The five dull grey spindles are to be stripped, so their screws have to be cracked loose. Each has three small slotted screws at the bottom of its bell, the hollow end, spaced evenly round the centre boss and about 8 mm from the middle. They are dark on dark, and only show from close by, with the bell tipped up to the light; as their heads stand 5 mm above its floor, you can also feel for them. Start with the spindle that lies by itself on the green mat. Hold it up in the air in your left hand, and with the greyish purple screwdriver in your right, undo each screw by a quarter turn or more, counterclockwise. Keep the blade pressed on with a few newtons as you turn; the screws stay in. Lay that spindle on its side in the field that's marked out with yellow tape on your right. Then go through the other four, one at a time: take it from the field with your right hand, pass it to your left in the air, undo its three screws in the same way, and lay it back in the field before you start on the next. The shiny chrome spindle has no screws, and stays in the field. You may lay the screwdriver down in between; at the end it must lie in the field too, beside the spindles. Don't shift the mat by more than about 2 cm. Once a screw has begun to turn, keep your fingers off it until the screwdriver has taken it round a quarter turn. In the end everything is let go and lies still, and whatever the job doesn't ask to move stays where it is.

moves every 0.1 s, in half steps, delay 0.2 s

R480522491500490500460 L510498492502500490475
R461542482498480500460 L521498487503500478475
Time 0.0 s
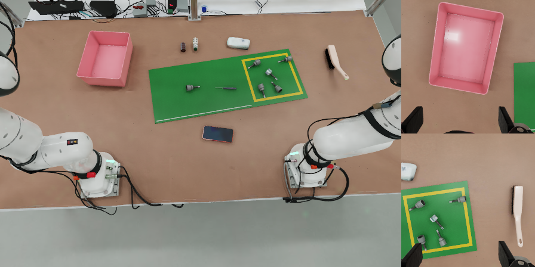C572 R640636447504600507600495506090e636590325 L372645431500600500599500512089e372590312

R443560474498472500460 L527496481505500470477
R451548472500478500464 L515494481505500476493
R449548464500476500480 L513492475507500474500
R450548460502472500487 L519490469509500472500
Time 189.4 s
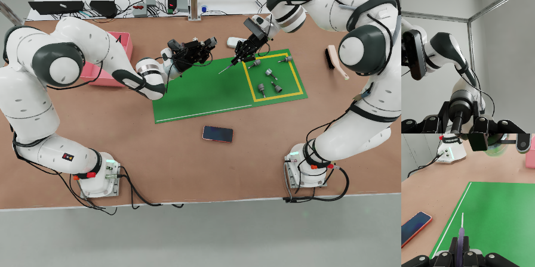C572 R543707407429551452451514586010e621603347 L515663400582446518447416490032e398609339

R483560517501490516490
R483566517501488518490
R483570519501488518490
R483578517501486522490
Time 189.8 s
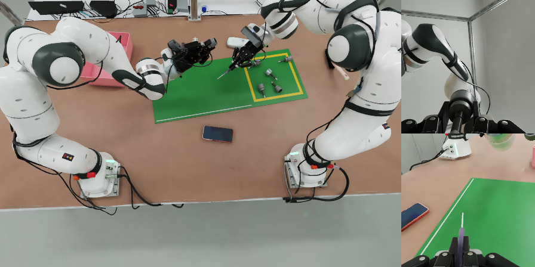C572 R542717407429548449446509584010e619609353 L516663400582446517447416490032e398609339

R485558517499488518490
R487564515499490516490
R487566515497492516490
R487554513497492514490
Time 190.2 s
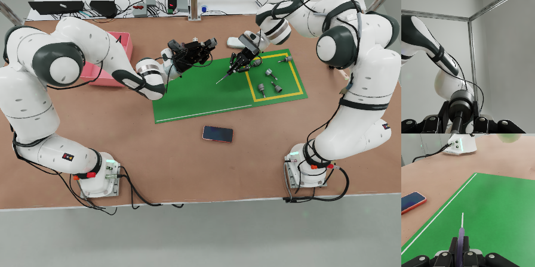C572 R541729408429546446441504581010e617617360 L516663400582446517447416490032e398609339

R490560512498494512490
R492558512498496510490
R492548510498498510490
R492544512498500508490
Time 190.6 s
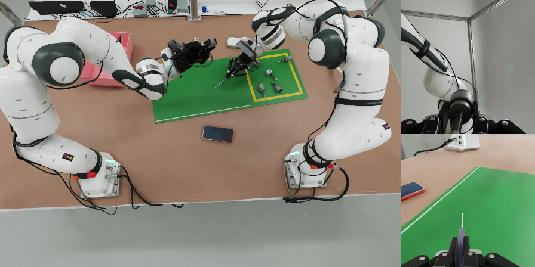C572 R540739409430544444438502579010e616625365 L515663400582446517447416490032e398609339

R492538512498500508490e519546531
R491532514498500508490e521542529
R494528512498500508490
R498524512498498506490
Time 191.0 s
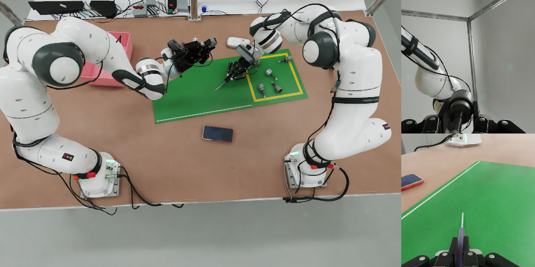C572 R540746408429543444438501579010e615630368 L515663400582445517446416489032e398609339

R500518510
R498516508
R498514506
R500516506
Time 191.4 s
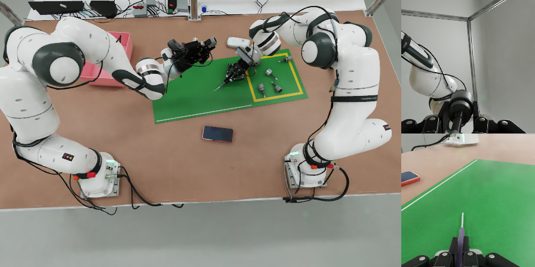C572 R540750409428542444439501579010e616633370 L515662400582445517446416489032e398609339

R500520504
R500516504
R500512504
R500508504
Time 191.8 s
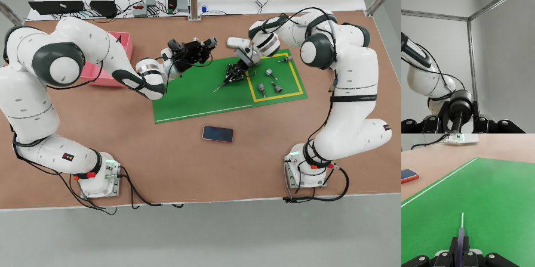C572 R540752409428542444439501579010e616635371 L515662400582445517446416489032e398609339

R500508504
R500508504
R500506504
R500504502
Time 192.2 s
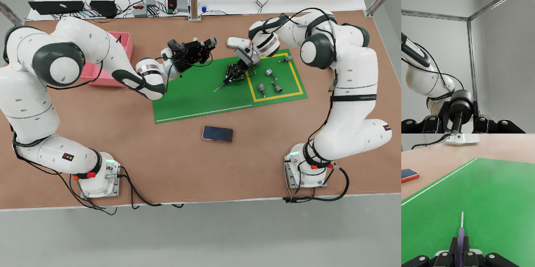C572 R539752409428541444438500579010e616636371 L515662400582445517446416489032e398609339

hold
hold
hold
hold
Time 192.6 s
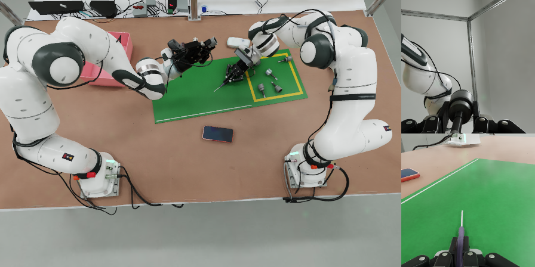C572 R539753410428540443438500578010e617638372 L515662400582445517446416489032e398609339

hold
R502498498500502498524
R502498498500502498524
R502498498500502498524
R502498496500500498512
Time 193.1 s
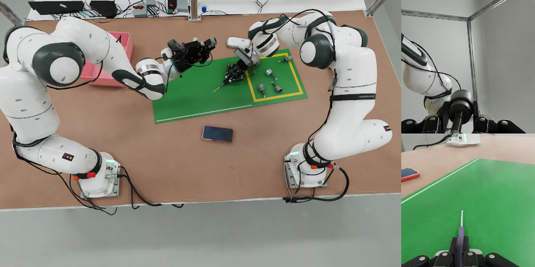C572 R539753410428540443438500578016e617638372 L515662400582445517446416489032e398609339

R502496496
R502496496
R502496496
R502496496
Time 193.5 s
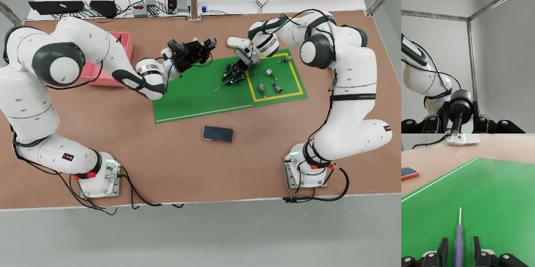C572 R539753410428540443438500578034e617638372 L515662400582445517446416489032e398609339

R502496496
R502496496
R502498494
R512452504
R521406513
R522362511498506502526
R518336505498514504526
R508326490498522506525
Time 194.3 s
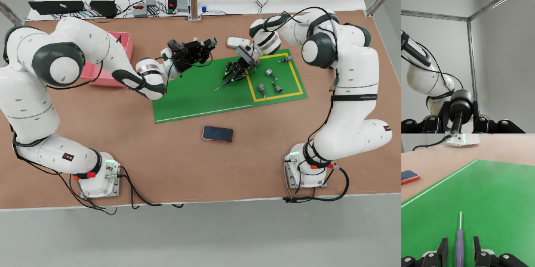C572 R540748412429541443438500578035e618634370 L515662400582445517446416489032e398609339

R497326478496530510511
R489330472494536512500
R485336469494538512500
R483340471496538510500
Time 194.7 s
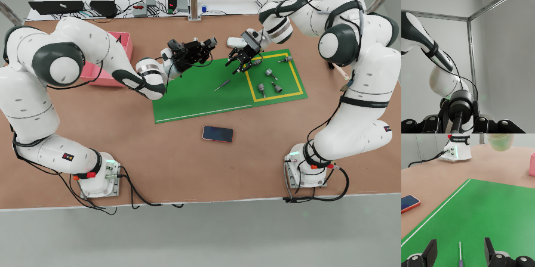C572 R541723412424540449445500583060e621617361 L515662400582445517446416489032e398609339

R483340475498538510500
R481338477498538510500
R483336479498540510500
R475340479498540510500
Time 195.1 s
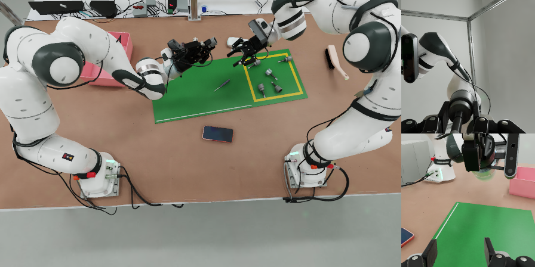C572 R539700408415536462459500591060e625601344 L515662400582445517446416489032e398609339

R467344479498540510500
R451388480498530508500
R441428484498520506500
R438464491498512506500
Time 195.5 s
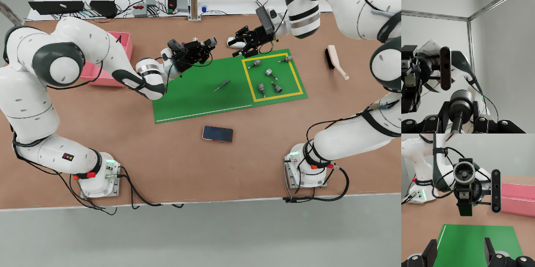C572 R535677404409533477476500597060e628590325 L515662400582445517446416489032e398609339

R450486504498506506500
R455494512498504506500
R459494518498506506500
R457494520498506508500
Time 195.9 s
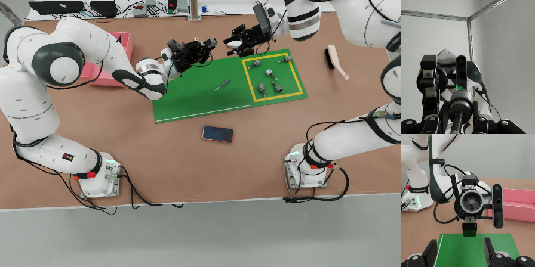C572 R529671400408534481480500598060e629588316 L515663400582445517447416489032e398609339

R455494518498504508500
R457494518498504508500
R457494520498504506500
R457492522500504506500
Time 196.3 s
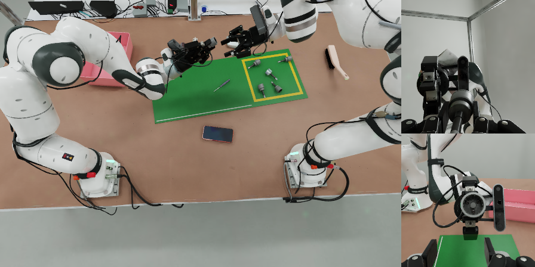C572 R526671399408534481480500598060e628588316 L515663400582445517447416489032e398609339

R457490524500504508500
R461488524500504508500
R467488527498504508500
R471488529498504508500
